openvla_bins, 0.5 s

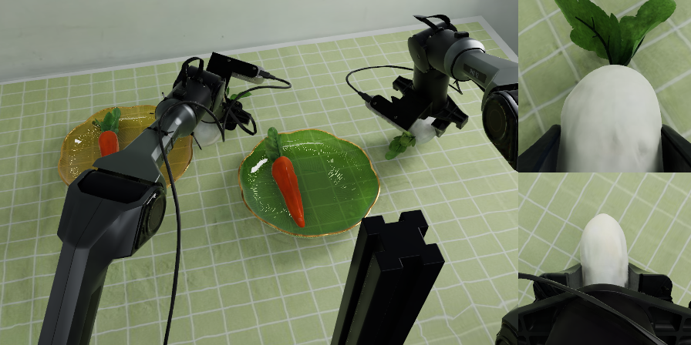R 315 -92 994, 25 44 86, 68 56 -48, 48. L -83 -113 1013, 3 6 100, 95 32 -5, 47. Camera 757, 0 -65 -76

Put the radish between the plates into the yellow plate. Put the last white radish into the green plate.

110 123 106 141 144 177 112 87 136 98 128 103 88 112
